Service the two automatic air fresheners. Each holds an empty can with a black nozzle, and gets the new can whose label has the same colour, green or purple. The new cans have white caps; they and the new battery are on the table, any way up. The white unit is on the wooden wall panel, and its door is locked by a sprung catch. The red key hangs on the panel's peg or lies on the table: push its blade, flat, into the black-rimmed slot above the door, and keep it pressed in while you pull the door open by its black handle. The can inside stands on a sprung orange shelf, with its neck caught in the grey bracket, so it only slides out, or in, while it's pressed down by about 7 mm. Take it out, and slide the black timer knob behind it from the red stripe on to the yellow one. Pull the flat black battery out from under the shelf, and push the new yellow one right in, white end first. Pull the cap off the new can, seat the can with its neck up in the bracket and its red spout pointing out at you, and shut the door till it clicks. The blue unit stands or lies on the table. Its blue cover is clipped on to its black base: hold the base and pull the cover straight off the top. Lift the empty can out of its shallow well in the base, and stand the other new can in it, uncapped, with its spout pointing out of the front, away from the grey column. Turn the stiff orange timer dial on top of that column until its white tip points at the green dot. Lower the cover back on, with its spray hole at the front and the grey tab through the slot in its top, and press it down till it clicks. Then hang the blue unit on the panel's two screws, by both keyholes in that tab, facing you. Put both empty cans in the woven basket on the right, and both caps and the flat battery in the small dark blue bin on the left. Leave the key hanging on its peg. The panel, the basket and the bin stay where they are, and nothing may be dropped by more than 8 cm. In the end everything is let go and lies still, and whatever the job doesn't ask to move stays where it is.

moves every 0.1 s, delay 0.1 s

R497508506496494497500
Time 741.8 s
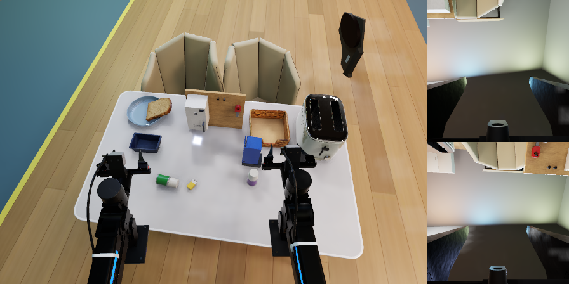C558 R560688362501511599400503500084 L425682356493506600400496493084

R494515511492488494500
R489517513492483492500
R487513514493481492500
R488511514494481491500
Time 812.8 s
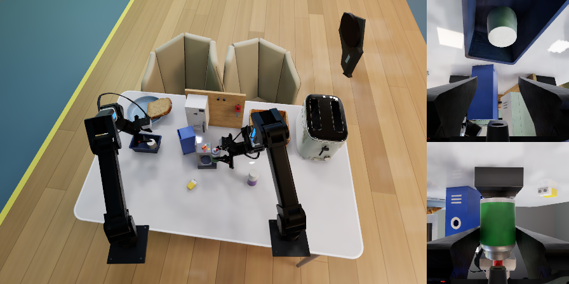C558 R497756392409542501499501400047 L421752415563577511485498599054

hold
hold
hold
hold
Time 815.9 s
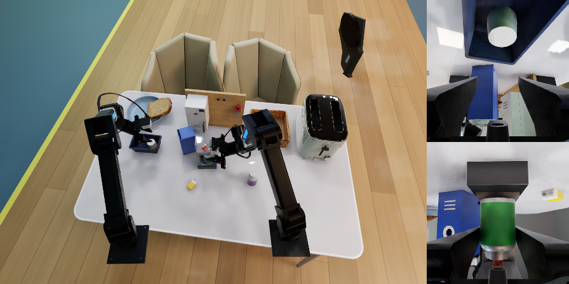C558 R489758391413550500499499400047 L421752415563577511485498599054

R497505499500500494490
R497506500500500499490
R497506499500501502490
R496507499500501508490
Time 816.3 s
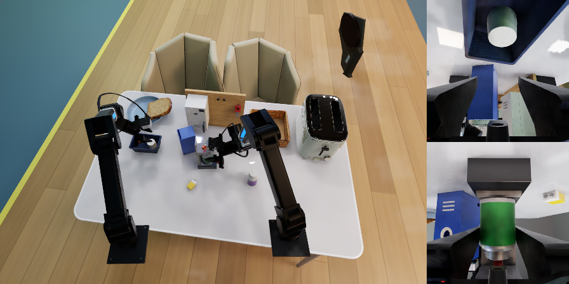C558 R487759392414551500500500400047 L421752415563577511485498599054

R497508499499501513490
R500508499499501508490
R501502499499500503490
R501503500
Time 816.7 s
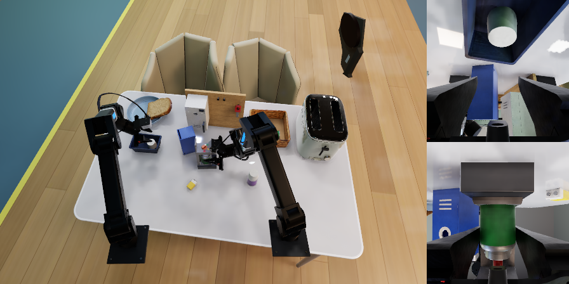C558 R485760391409541500500500400047 L421752415563577511485498599054

R501503500
R501503500
R501502500
R501502500
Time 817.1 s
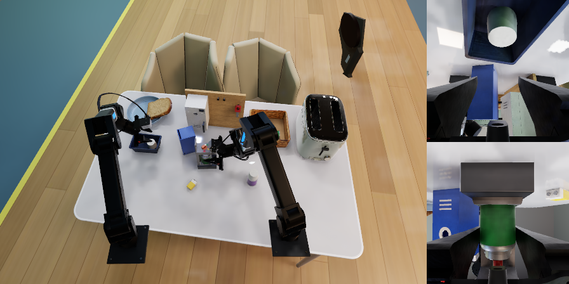C558 R485760391409541500500500400047 L421752415563577511485498599054

R501502500
R501502500
R501502499
R500502499
R501502500
R501502500
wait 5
R501501500500501500520 L515498498501498494507
R500501500500501500520 L530496495503496488507
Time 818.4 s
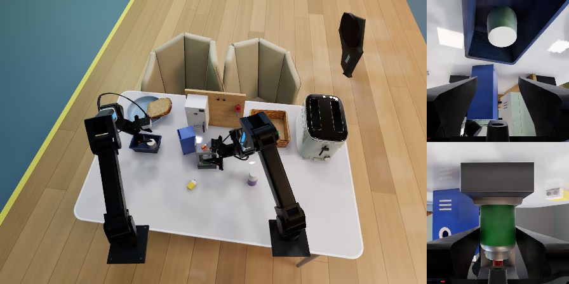C558 R486760391409541500500500400049 L422752414564576512484498599057

R500501500499500500517 L526495498503497489500
R512493501 L528493500504497489508
R527492501501498503500 L533492497504495487508
R525493501 L525494499504496489505
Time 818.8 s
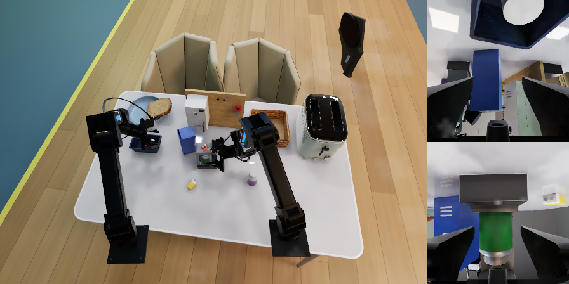C558 R491762391410543500499498400066 L434750410574565517479499598068

R519483501502499505507 L526493501504496489508
R514475498501498507507 L528493499504496489508
R513474499501497508500 L525493499504496490500
R510476501501498508512 L520494501504497492508
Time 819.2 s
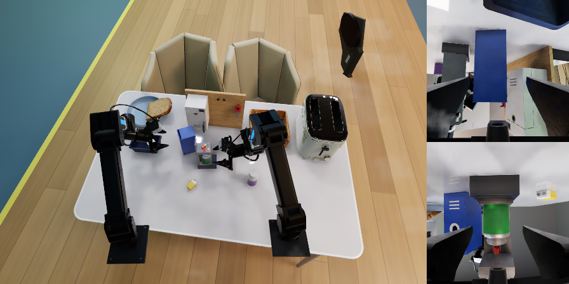C558 R498757391408539501498498400072 L444749409581554522474499597076

R505478498501498507512 L516494502503497493507
R502478499501499507506 L513495502502498494500
R501480500501499506500 L510495502502498495500
R502483501501499506500 L509496501502498496500
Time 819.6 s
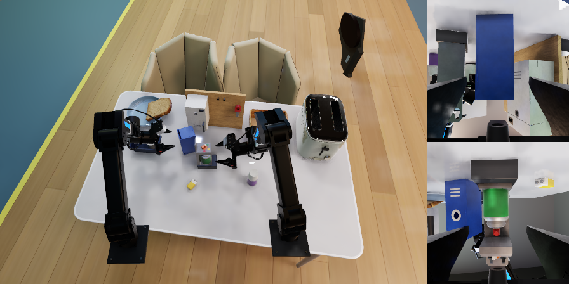C558 R500752391406534500499498400083 L449748408584547526471499596082

R502484501501499505500 L507496501502499497500
R501485500501499505500 L508496501502499497500
R501485501501499505500 L507496500502499497500
R501485501501499505500 L507497501502499497500
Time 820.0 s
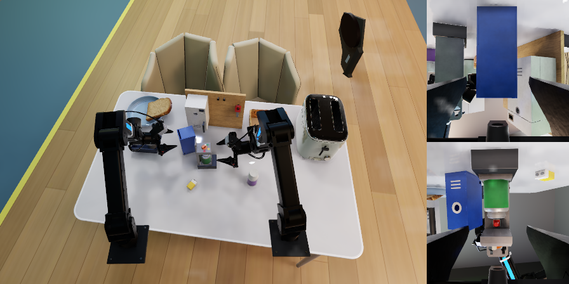C558 R501749391405530501499498400083 L451747408585544528469499595082

R501487501501499504500 L505497501
R500490501501499503500 L503497502
R499492500 L501498501
R499493500 L501498501
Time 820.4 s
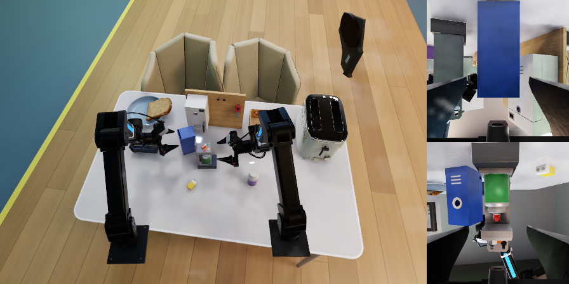C558 R501747391404529501499499400083 L452747408586543529468499595082

R499493501 L501498501
R499493501 L501498501
R499494501
R500496501
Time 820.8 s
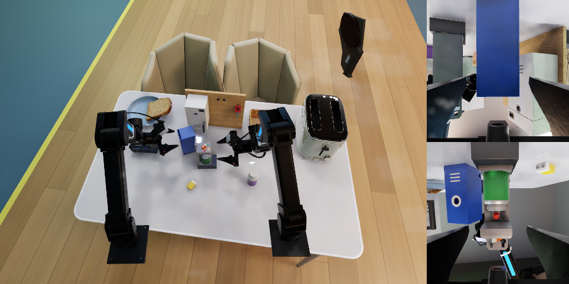C558 R501746391404527500500499400083 L453746408586542529469499595082

hold
hold
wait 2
L510505504
L520511507
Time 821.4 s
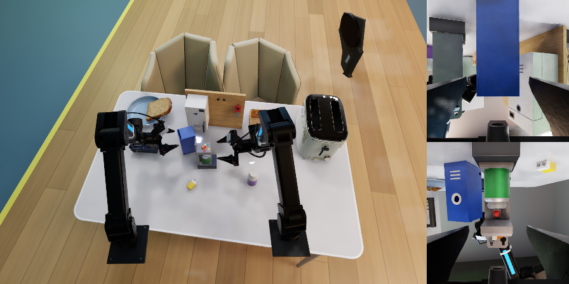C558 R501745391404527500500499400083 L453746409586542529468498595082

L527516509
L525518510
L514512509
L506508506
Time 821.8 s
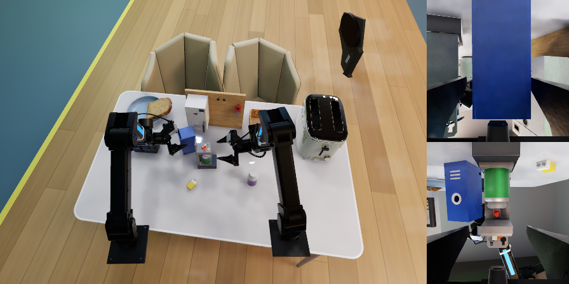C558 R501745391404527500500499400083 L464750411587541527471499596082

L499506504499498501460
L498506502500499501460
L498505501500499501460
L498505500499499501460
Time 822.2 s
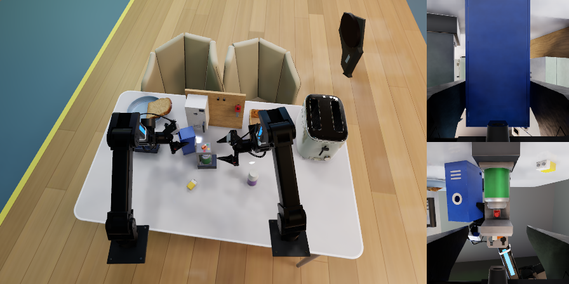C558 R501745391404527500500499400083 L465750412587541528470499595062

L498506500499499501460
L498505500500499501460
L498493500
L498480500
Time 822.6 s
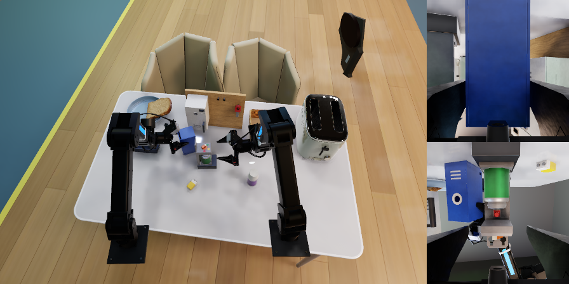C558 R501745391404527500500499400083 L464750411587541528469499595062

L502460498500502501490
L507443498502505499490
L509436495502506498490
L510437492500507498490
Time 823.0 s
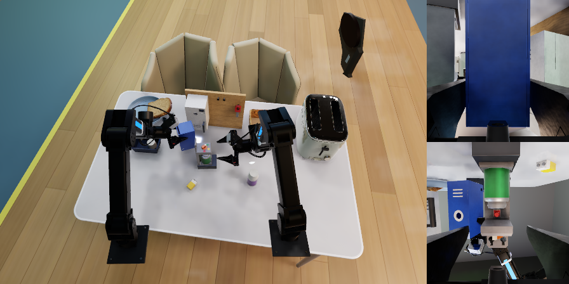C558 R501745391404527500500499400083 L464734411586544527470498596062

L512438490500507497490
L513437490500507497490
L516436491501507497490
L518436491501507497490
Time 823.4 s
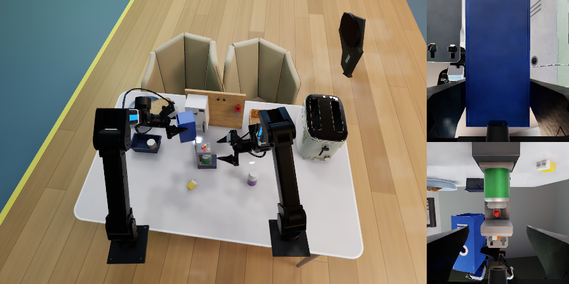C558 R501745391404527500500499400083 L468713409587545521477499597062

L524438491500506497490
L527440490500506497490
L524443485500506497490
L519447480500506497490
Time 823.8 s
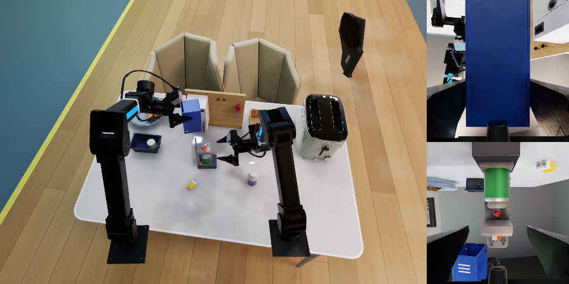C558 R501745391404527500500499400083 L476695406588544516483498598062

L513474473500508497490
L510497470500509497490
L507508475500508498490
L507507481501506497490
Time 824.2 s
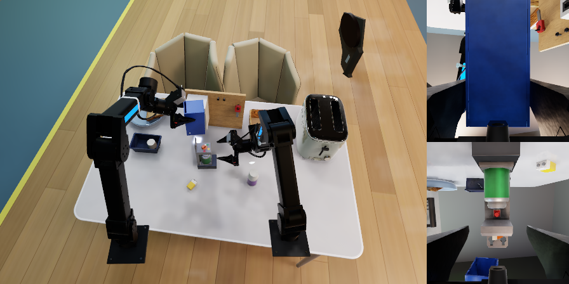C558 R501745391404527500500499400083 L479691396589545507491501600062

L507504486503505496490
L507503488502505496490
L507499491503505496490
L506498492502504496490
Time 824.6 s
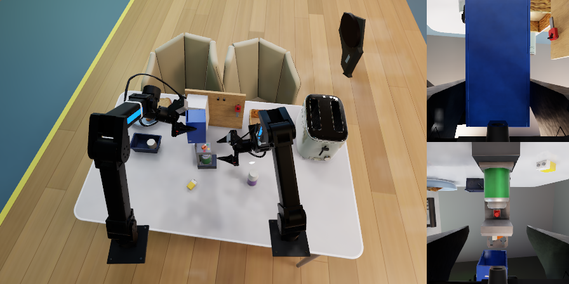C558 R501745391404527500500499400083 L481696392589545504495500600062

L504499493501503496490
L504497495501503496490
L504497497501502496490
L504498497501502496490
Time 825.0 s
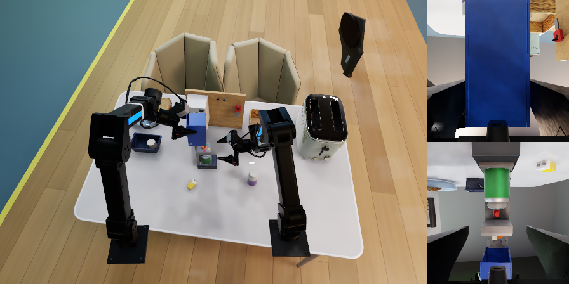C558 R501745391404527500500499400083 L481698391589545502498500600062

L504499498501502496490
L503498499501501496490
L503495499501501496490
L503493499501501496490
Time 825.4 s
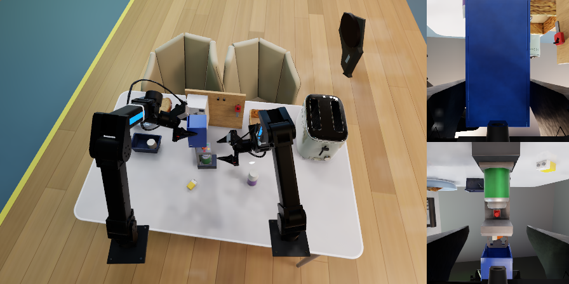C558 R501745391404527500500499400083 L481701390589545502498499600062

L503492498500501496490
L503492498500501496490
L503491498500501496490
L503491499500502496490
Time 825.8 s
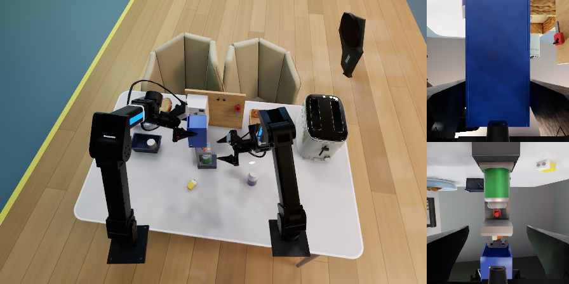C558 R501745391404527500500499400083 L481700390590544502498499600062

L503493499500501497490
L502495499
L501498500
L500497500
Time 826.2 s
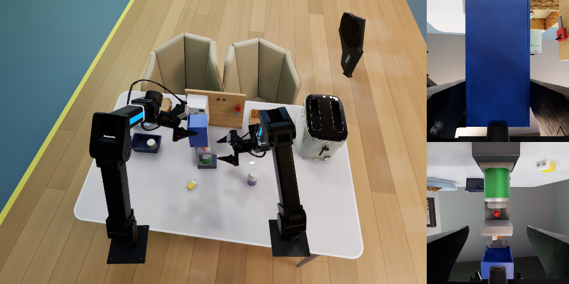C558 R501745391404527500500499400083 L482699390591542502499500600062

hold
hold
hold
hold
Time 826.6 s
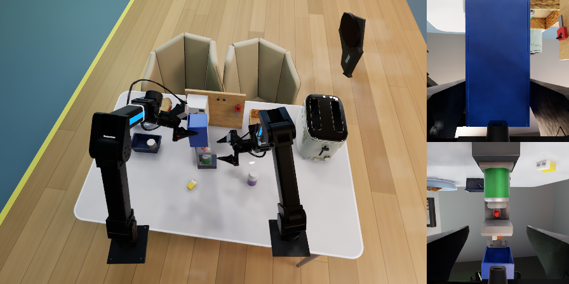C558 R501745391404527500500499400083 L482699390591542501499500600062

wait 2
L502503500
L503505499501501499490
L503505499
L502508499
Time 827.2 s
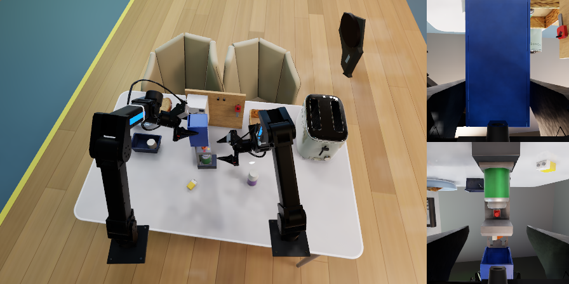C558 R501745391404527500500499400083 L482699390591541501499498600062

L502511500
L501511499
L501510499
L501511500
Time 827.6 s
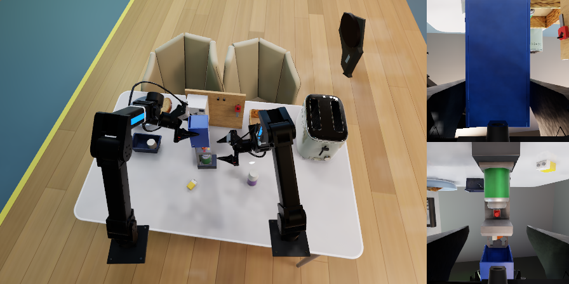C558 R501745391404527500500499400083 L483701390591541501500498600062

L501511500
L502511499
L503511499
L503510499
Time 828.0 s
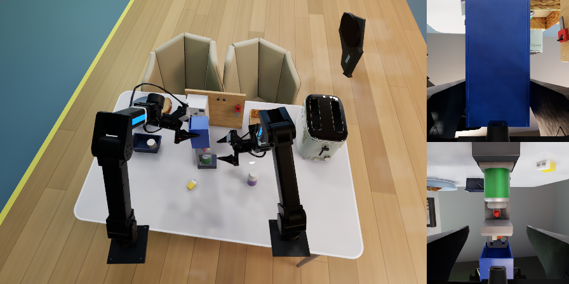C558 R501745391404527500500499400083 L483703390591540501500498600062

L503511500
L503511500
L502511499
L501511500
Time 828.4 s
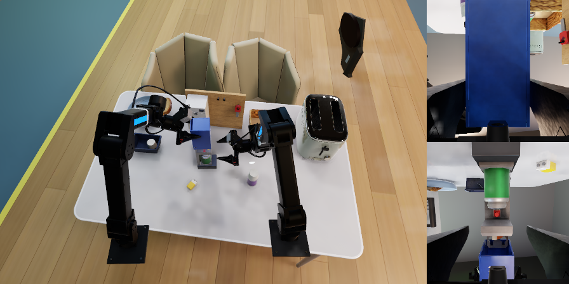C558 R501745391404527500500499400083 L484705390592540501500498600062

L501512500
L501512499
L500512499
L500513500
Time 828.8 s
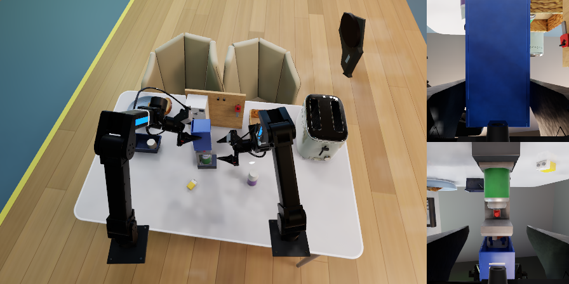C558 R501745391404527500500499400083 L485707390592540501500498600062

L500512500
L500512500
L500513500
L500512499
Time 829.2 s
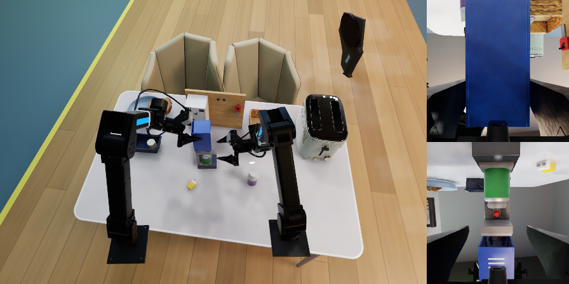C558 R501745391404527500500499400083 L485710390592540501500498600062

L500509499
L499507499
L499506499
L500506499
L500506499
L500506499
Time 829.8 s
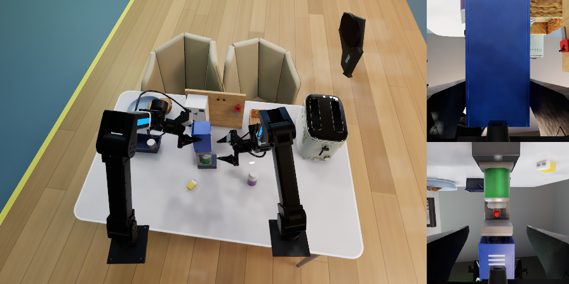C558 R501745391404527500500499400083 L485711390592540501500498600062

L499505500
L499503500
L499502500
hold
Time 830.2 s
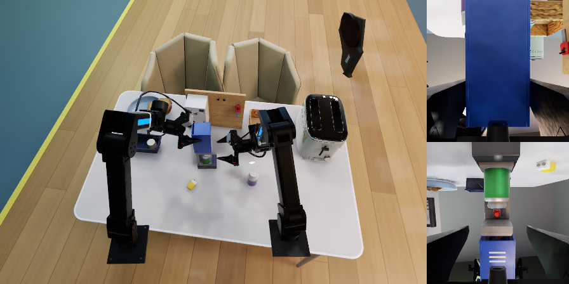C558 R501745391404527500500499400083 L485712390591541501500499600062

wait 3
L501501501
L501502501
L501504501
L501506500
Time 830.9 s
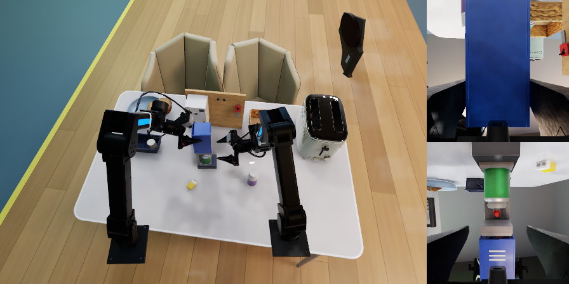C558 R501745391404527500500499400083 L485713390591541501499498600062

L501506500
L500507500
L500507500
L500506500
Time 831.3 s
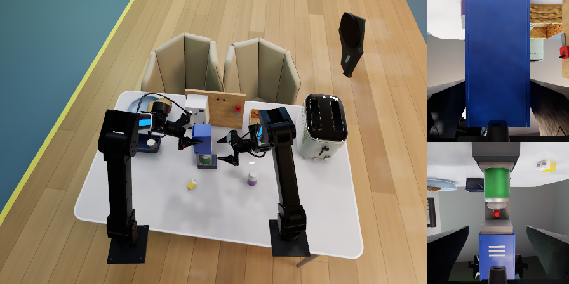C558 R501745391404527500500499400083 L485715390591541501499498600062

L500503500
hold
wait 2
L500516501
L500531501
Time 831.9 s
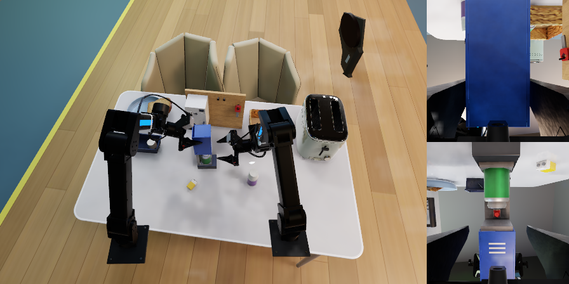C558 R501745391404527500500499400083 L485716390591541501499498600062

L500525500
L501524501
L501529501
L500525500
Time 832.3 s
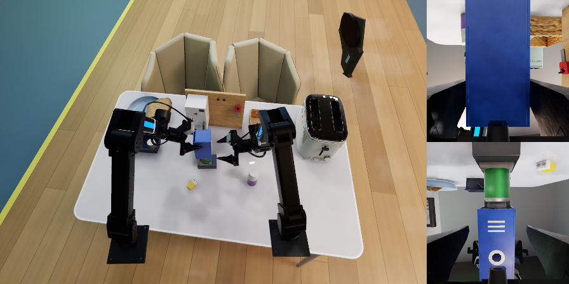C558 R501745391404527500500499400083 L485729390591541501499499600062

L500518500
L500518501
L501520500
L501517501
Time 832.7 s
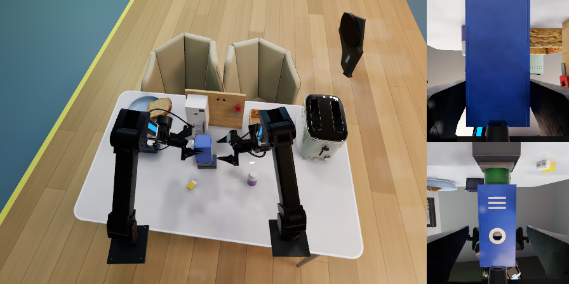C558 R501745391404527500500499400083 L485736390591541501499498600062

L500509501
L501507500
L501508500
L500507500
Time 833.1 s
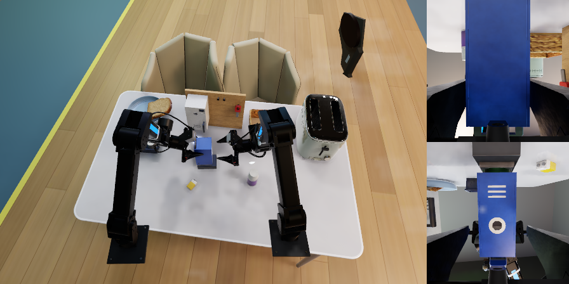C558 R501745391404527500500499400083 L485739390592540501499499600062

L500510500
L500513501
L499513500
L499511500
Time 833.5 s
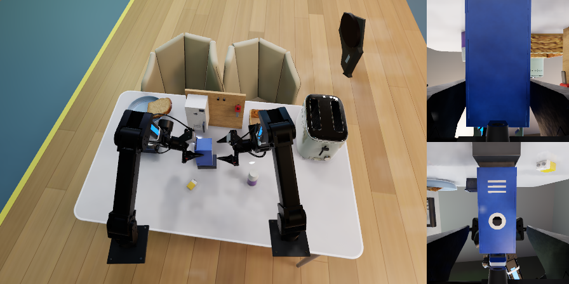C558 R501745391404527500500499400083 L485742390592540501500499600062

L500510500
L500510501
L499507501
L499507500
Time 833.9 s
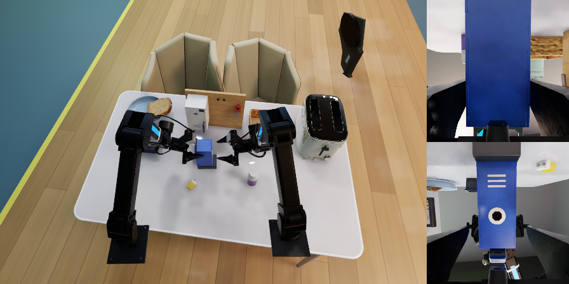C558 R501745391404527500500499400083 L485743390592539501500499600062

L499506500
L499506500
L499506500
L499507500
L499506500
L499506500
L499503500
L500498500
L500499500501499502522
L499500500500499502522
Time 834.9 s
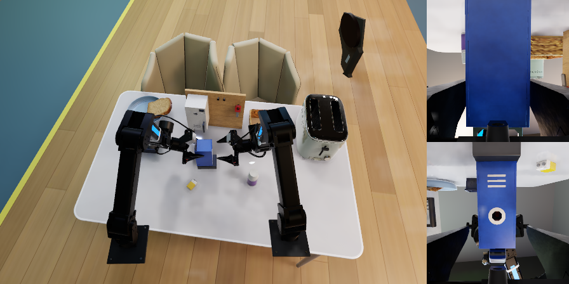C558 R501745391404527500500499400083 L485744390592540501500498600065

L500499500500499501518
L500496500
L500495500
L500494501
